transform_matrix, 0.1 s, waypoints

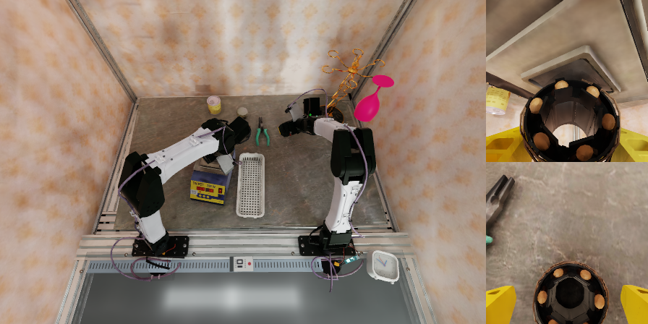R 524 -217 51, 57 32 -76, 48 -88 -1, 77. L 326 121 154, 44 35 -83, -68 73 -5, 49. Camera -115 3 852, 49 0 -87, 0 -100 0
right matrix: 0.667 0.483 0.567 0.524 0.361 -0.876 0.322 -0.217 0.652 -0.010 -0.758 0.051; gripper: 0.077
left matrix: -0.588 -0.682 0.436 0.326 -0.586 0.730 0.352 0.121 -0.558 -0.048 -0.828 0.154; gripper: 0.049

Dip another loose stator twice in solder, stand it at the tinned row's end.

right matrix: 0.662 0.485 0.572 0.524 0.360 -0.875 0.324 -0.217 0.657 -0.008 -0.754 0.051; gripper: 0.035
left matrix: -0.576 -0.699 0.423 0.329 -0.599 0.713 0.363 0.121 -0.556 -0.045 -0.830 0.144; gripper: 0.006
